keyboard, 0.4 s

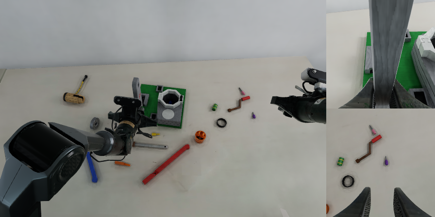R 353 506 348, -2 80 60, 96 19 -22, 28. L -89 645 435, 14 50 85, 98 2 -18, 16. Camera 714, 0 83 56, 100 0 0

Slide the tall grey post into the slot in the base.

R> d14 r5 w3 i2 q1 l4 L> d1 f7 w9 x16
